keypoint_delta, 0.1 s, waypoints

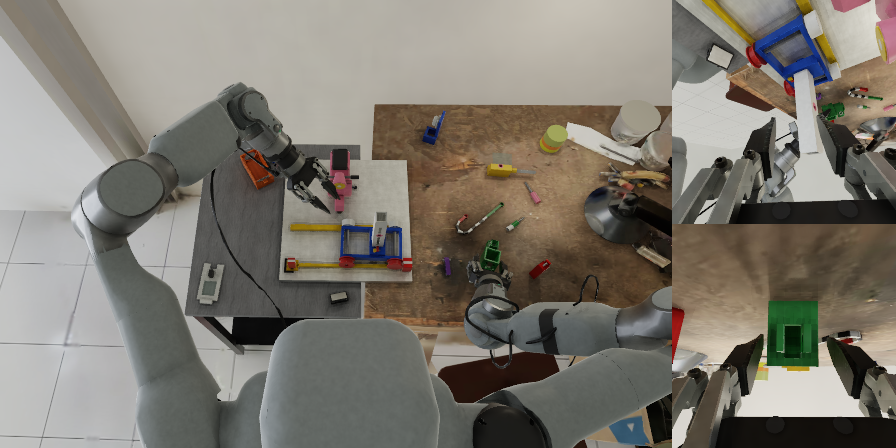R 369 1193 427, 25 64 73, -95 0 32, 59. L -22 1031 505, 61 70 -37, 52 0 86, 36. Camera 1229, -1 91 40, 100 1 0

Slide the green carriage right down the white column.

R504504502502503498494501501 L501500500501500504496501496
